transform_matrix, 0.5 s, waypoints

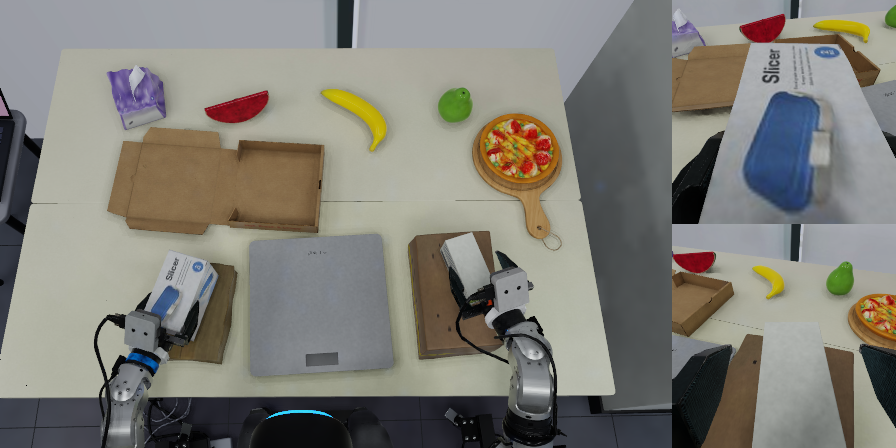R 322 -275 192, 92 26 -28, 27 -96 -1, 81. L 297 232 131, 91 -31 -28, -32 -95 1, 71. Camera 65 -31 1081, 36 -2 -93, -4 -100 0
right matrix: 0.273 0.271 0.923 0.322 0.069 -0.963 0.262 -0.275 0.960 -0.007 -0.281 0.192; gripper: 0.081
left matrix: 0.266 -0.318 0.910 0.297 -0.074 -0.948 -0.309 0.232 0.961 0.015 -0.276 0.131; gripper: 0.071

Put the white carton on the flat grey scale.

right matrix: 0.273 0.271 0.923 0.322 0.070 -0.963 0.262 -0.275 0.960 -0.007 -0.282 0.192
left matrix: 0.275 -0.295 0.915 0.310 -0.068 -0.955 -0.287 0.207 0.959 0.016 -0.282 0.162; gripper: 0.060
